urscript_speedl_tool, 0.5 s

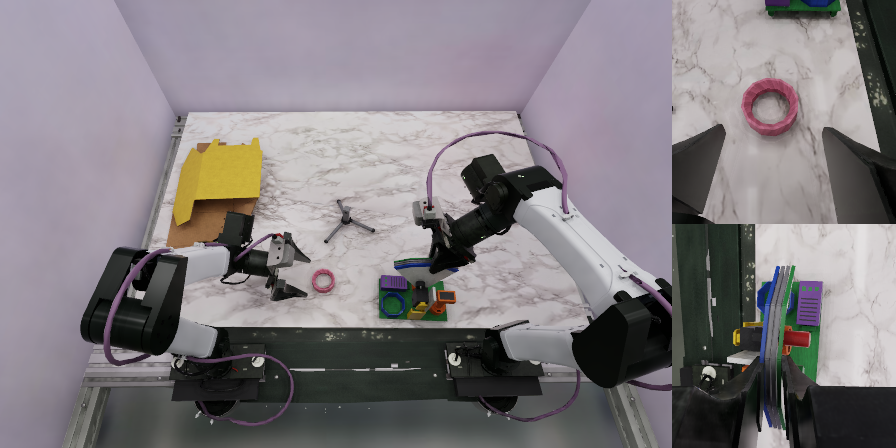R 202 668 273, -68 70 -20, -1 26 96, 15. L -70 792 293, 95 30 -5, -5 0 -100, 81. Camera 848, 0 88 48, 100 0 0

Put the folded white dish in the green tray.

speedl(in_tool([-0.005, -0.005, 0.005, 0.00, 0.00, 0.00]), a=5) # right
rq_move(255) # right
speedl(in_tool([0.000, 0.000, 0.000, 0.00, 0.00, 0.00]), a=5) # left
rq_move(14) # left
